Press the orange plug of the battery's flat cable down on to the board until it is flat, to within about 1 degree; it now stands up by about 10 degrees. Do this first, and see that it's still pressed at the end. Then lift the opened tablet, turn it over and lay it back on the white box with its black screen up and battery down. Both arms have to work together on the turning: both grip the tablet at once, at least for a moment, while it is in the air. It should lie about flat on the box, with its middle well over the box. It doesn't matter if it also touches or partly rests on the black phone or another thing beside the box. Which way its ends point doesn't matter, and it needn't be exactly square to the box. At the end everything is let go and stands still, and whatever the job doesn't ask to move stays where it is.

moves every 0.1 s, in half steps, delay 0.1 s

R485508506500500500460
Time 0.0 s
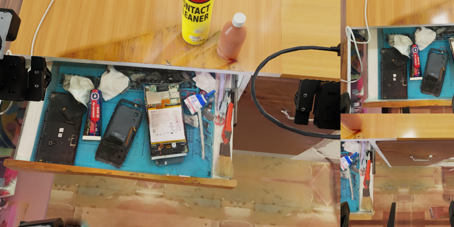C571 R562630301504588548600499493098 L431632313505589546600499491098

R469514510500498500460
R445528517500496500460
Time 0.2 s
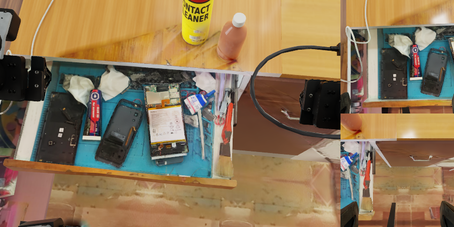C571 R561630302504588548600499493070 L431632313505589546600499491098

R433532520500498500460
R433530522504502500460
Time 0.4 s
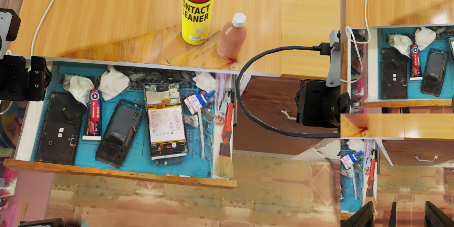C571 R556633303502589546600499497041 L431632313505589546600499491098

R434530526506504501469
R438532529506506499484
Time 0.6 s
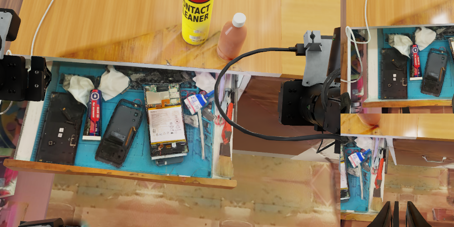C571 R547637306500589546600500500002 L431632313505589546600499491098

R436534530506506499500
R436536530506506499500
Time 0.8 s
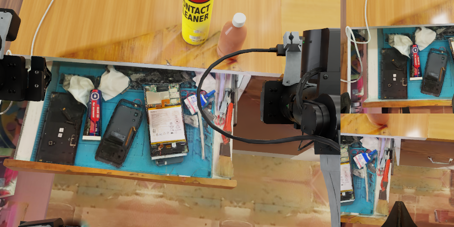C571 R543640307500589546600500501000 L431632313505589546600499491098

R438540533504506500500
R439544535504506500500
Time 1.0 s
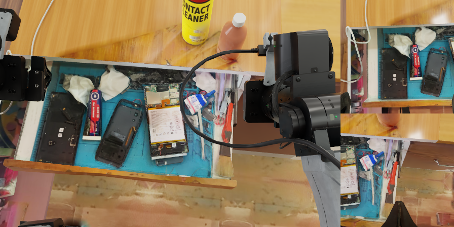C571 R537643308499588547600500503000 L431632313505589546600499491098

R439548537504506500500
R437552535504504500500
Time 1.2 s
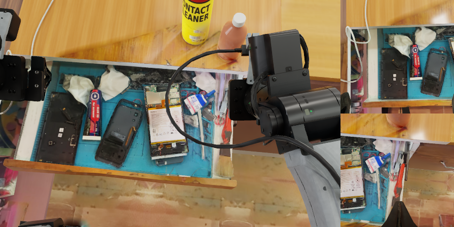C571 R531646310499588547600500504000 L431632313505589546600499491098

R437550535
R437552535504504499500
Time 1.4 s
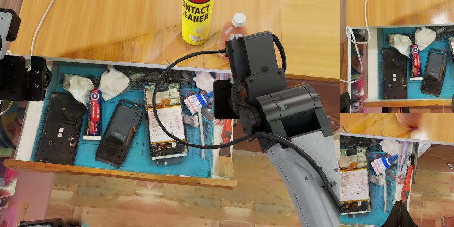C571 R526651312498588547600500505000 L431632313505589546600499491098

R437552535504502499500
R438554533
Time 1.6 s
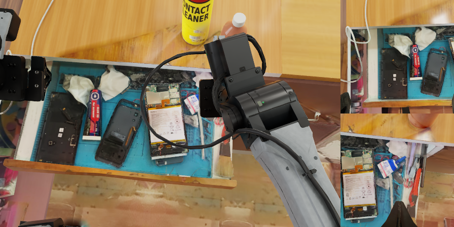C571 R520655314498588547600500506000 L431632313505589546600499491098

R440558531504502500500
R442560531504502500500
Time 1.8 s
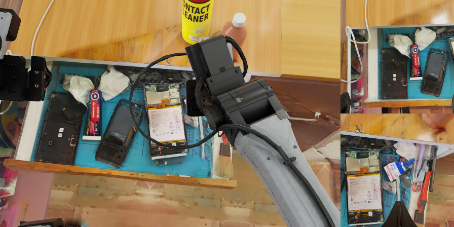C571 R514659316497588546600500507000 L431632313505589546600499491098

R442562531504500500500
R444564529
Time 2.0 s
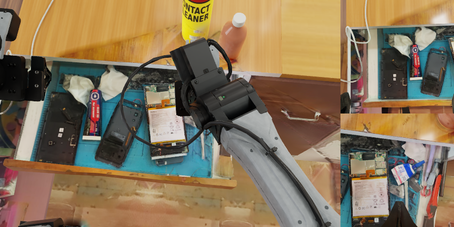C571 R510664318496589546600500508000 L431632313505589546600499491098

R444566529506500499500
R446568528506498499500
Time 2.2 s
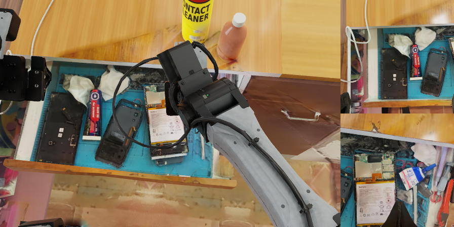C571 R504671320496589546600500510000 L431632313505589546600499491098

R455568525
R463562522504498500500
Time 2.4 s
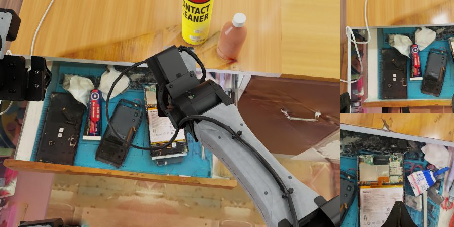C571 R500675322495588546599500511000 L431632313505589546600499491098

R472554517
R478544515504500500500
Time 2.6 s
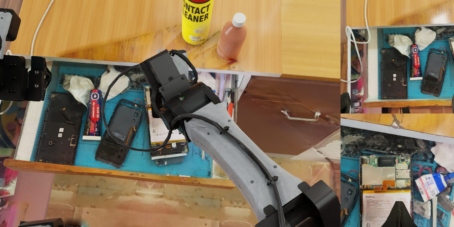C571 R498680323495588547599500512000 L431632313505589546600499491098

R480538512
R487532506504500499500
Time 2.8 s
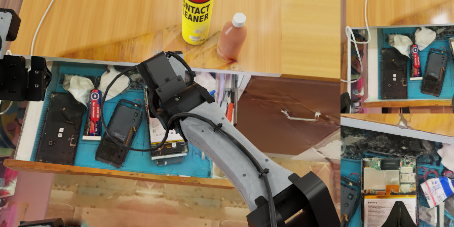C571 R495684324494588547599500513000 L431632313505589546600499491098

R491528505
R496528501
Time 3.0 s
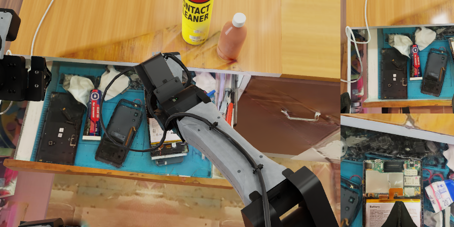C571 R495685324493588548599501513000 L431632313505589546600499491098

R498528502
R498530500
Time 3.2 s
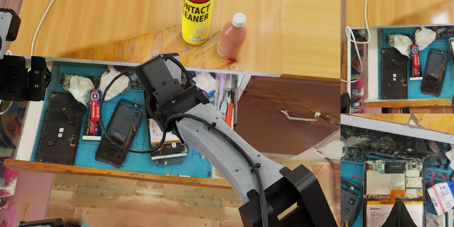C571 R494686325493587549599501513000 L431632313505589546600499491098

R500530500
R500528498
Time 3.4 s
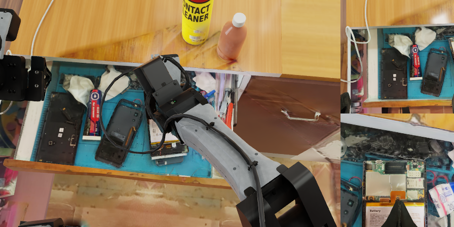C571 R494687325493587549599501513000 L431632313505589546600499491098

R502524498
R502518496
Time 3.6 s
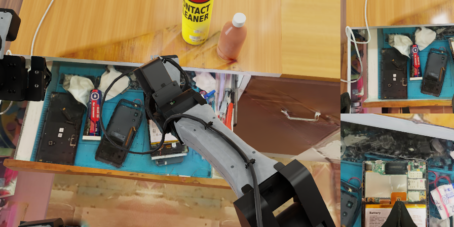C571 R494689325493587549599501513000 L431632313505589546600499491098

R502514498
R502514496
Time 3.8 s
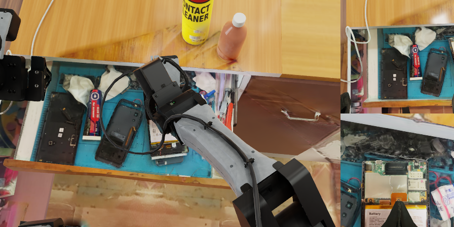C571 R494689325492587549599501513000 L431632313505589546600499491098

R502514496
R503514494
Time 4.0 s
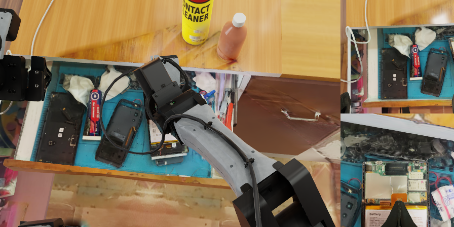C571 R493689325492587549599501513000 L431632313505589546600499491098

R503514494
R504508497
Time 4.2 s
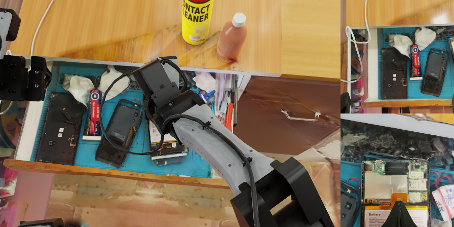C571 R493690325493587549599500513000 L431632313505589546600499491098

R504504499
R502500500
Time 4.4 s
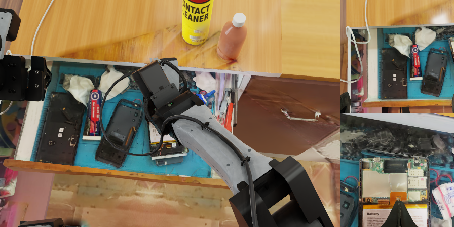C571 R494691325494587549599499513000 L431632313505589546600499491098

hold
hold
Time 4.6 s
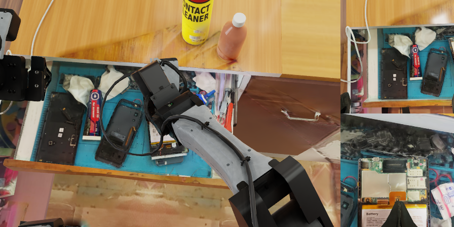C571 R494691325495587549599499512000 L431632313505589546600499491098

hold
R500516504
R497528506500498500500
R499530506
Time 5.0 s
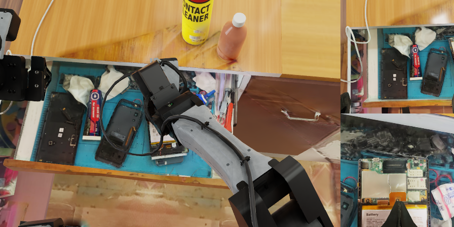C571 R494692325495587549599499512000 L431632313505589546600499491098

R499528508
R497520510
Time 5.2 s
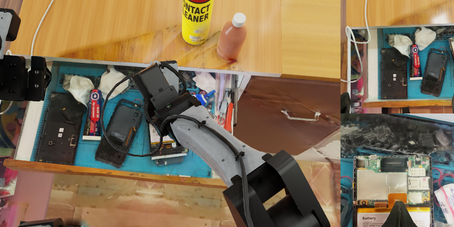C571 R494695325495588548599499512000 L431632313505589546600499491098

R497514512
R499516510
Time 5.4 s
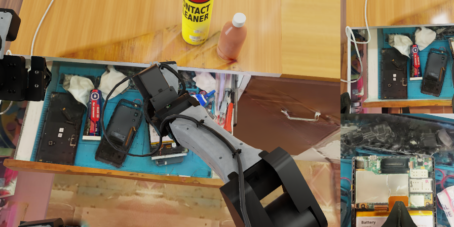C571 R494696325495587548599499512000 L431632313505589546600499491098

R501516508
R501512506
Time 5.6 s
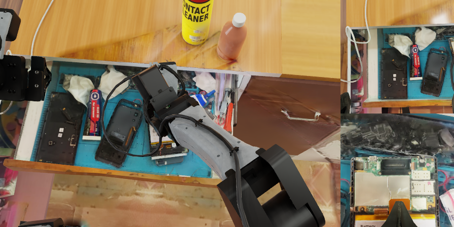C571 R493698326495587548599499512000 L431632313505589546600499491098

R501512504
R500510504
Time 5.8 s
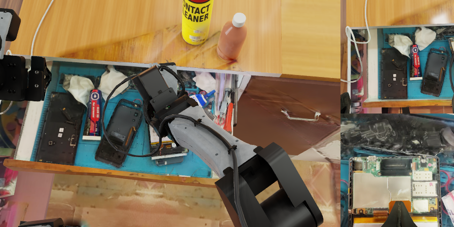C571 R493699326495587549599499512000 L431632313505589546600499491098

R500512504
R501514504
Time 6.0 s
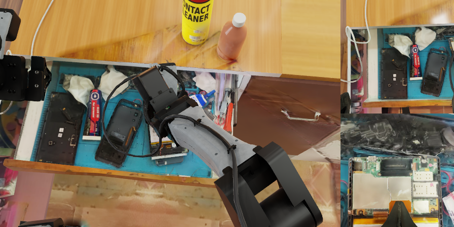C571 R493699326495587549599499512000 L431632313505589546600499491098

R502512502
R502512502
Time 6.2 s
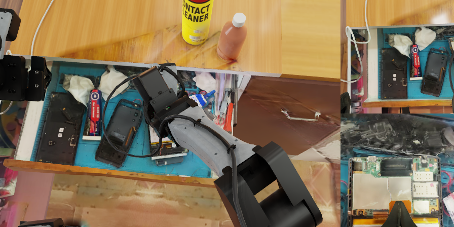C571 R493699326495587549599499512000 L431632313505589546600499491098

R502510502
R502512502
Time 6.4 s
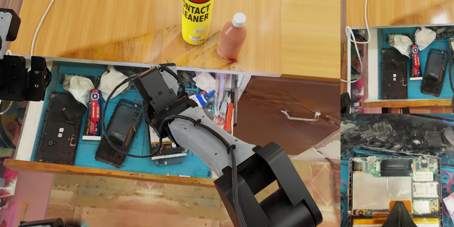C571 R493699326494587549599499512000 L431632313505589546600499491098

R502510502
R502510502
R500510502
R500510502
R500510502
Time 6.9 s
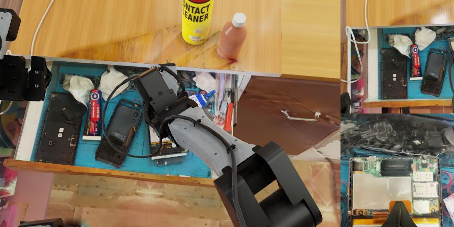C571 R493699326494587549599499513000 L431632313505589546600499491098

R500508500
R500508498
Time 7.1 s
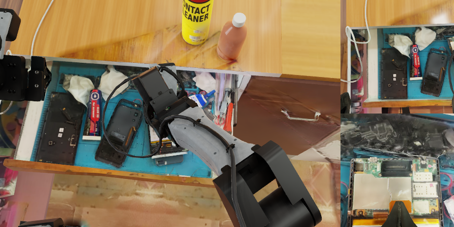C571 R493700326494587550599499513000 L431632313505589546600499491098

R500508496
R500508496
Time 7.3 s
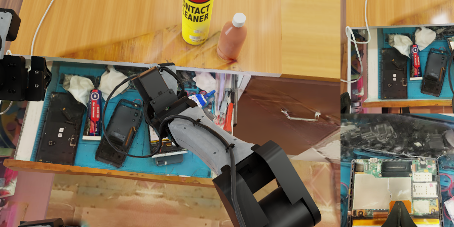C571 R493700327494586550599499513000 L431632313505589546600499491098

R502506496
R502506496
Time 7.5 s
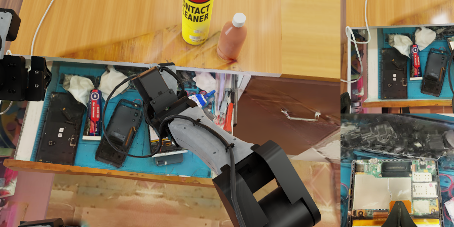C571 R493700327494586550599499513000 L431632313505589546600499491098

R503506494
R503506494
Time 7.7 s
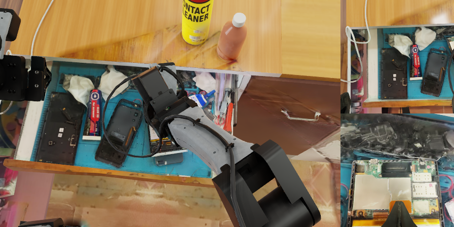C571 R493700327494586550599499513000 L431632313505589546600499491098

R503506494
R503498494
R503490492
R502474484496500498540
R503458476497500496540
R501448460497500490540
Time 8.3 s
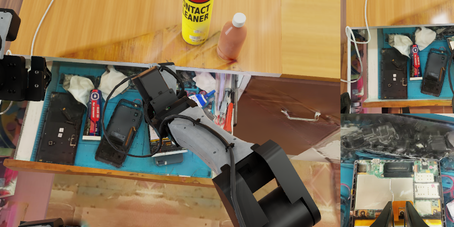C571 R492699327492586550599501514026 L431632313505589546600499491098

R512442451498504482540
R511438445503504478540
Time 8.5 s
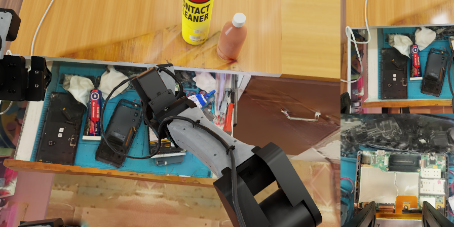C571 R492699324495588548599498515055 L431632313505589546600499491098

R501438446506502481533
R503440462510504485517
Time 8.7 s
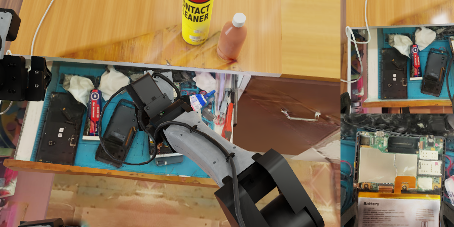C571 R492697318500589546598492517091 L431632313505589546600499491098

R510450471512508485507
R513458475512508485500
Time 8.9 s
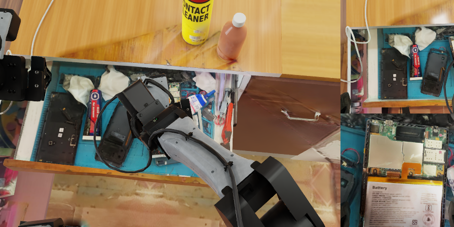C571 R491696316502589546598489517097 L431632313505589546600499491098

R511462475512508487500
R507460479511506489500
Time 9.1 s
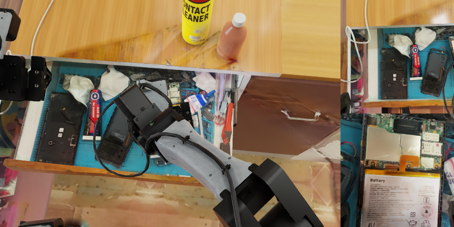C571 R492697314506589546597485517097 L431632313505589546600499491098

R506458485513506492500
R505462489513506494500
